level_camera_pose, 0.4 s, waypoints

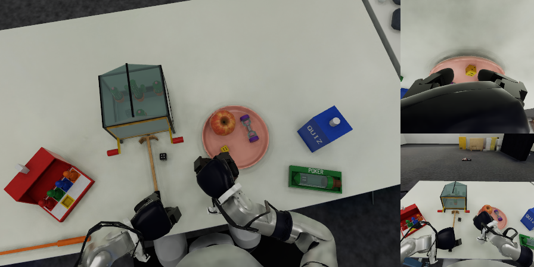R 46 687 123, 23 86 44, -88 -1 48, 36, tips -20 61 131, -21 103 125, -47 35 52. L -114 728 10, -4 95 31, 99 -1 17, 15, tips 20 75 129, 16 92 128, 49 36 55. Camera 755, 0 95 30, 100 0 0
R512672281523586544412499548036t500500500i500500500m500500500 L472682252496595531599499517015t500500500i500500500m500500500

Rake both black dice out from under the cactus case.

R512672281523587544412499548042t500501500i500499500 L471683254496596529599499517000
